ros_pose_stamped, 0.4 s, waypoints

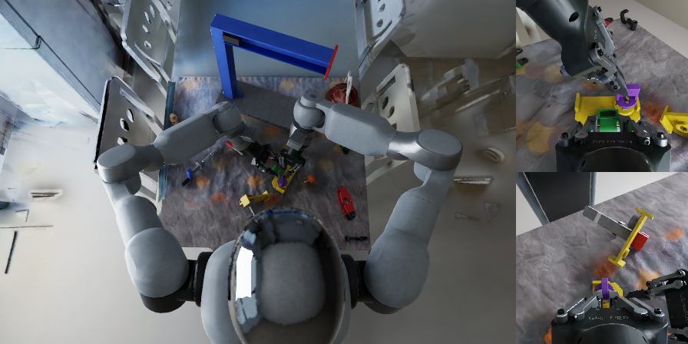R 344 -45 70, -44 23 -87, 47 88 0, 10. L 381 -31 39, -34 -62 -71, -87 49 -1, 33. Camera -8 28 1217, 31 1 -95, 2 -100 -1
right_pose: {position: {x: 0.3436, y: -0.0451, z: 0.0704}, orientation: {x: -0.235, y: -0.937, z: -0.061, w: 0.250}}
right_gripper: {position: 0.0095}
left_pose: {position: {x: 0.3808, y: -0.0310, z: 0.0393}, orientation: {x: 0.466, y: -0.799, z: 0.197, w: 0.326}}
left_gripper: {position: 0.0329}

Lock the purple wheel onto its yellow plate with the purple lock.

right_pose: {position: {x: 0.3442, y: -0.0451, z: 0.0669}, orientation: {x: -0.236, y: -0.937, z: -0.060, w: 0.249}}
right_gripper: {position: 0.0000}
left_pose: {position: {x: 0.3807, y: -0.0310, z: 0.0395}, orientation: {x: 0.466, y: -0.799, z: 0.197, w: 0.326}}
left_gripper: {position: 0.0000}
